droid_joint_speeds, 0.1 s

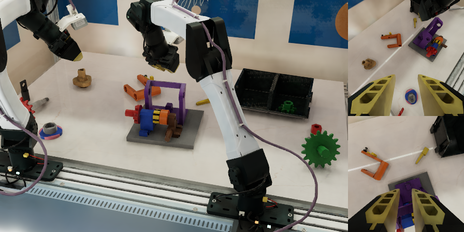R joints 48 130 130 -75 26 60, 379 13 164, 48 -13 -87, -26 -97 0, 22. L joints 9 69 67 -63 34 50, 270 252 231, 45 -49 -74, -74 -67 0, 40. Camera -816 -344 756, 82 23 -52, 27 -96 0

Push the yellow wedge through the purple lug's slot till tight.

[-0.25, 0.16, 0.08, 0.05, 0.02, 0.17, 0.77, 0.00, 0.00, 0.00, 0.00, 0.00, 0.00, 0.57]
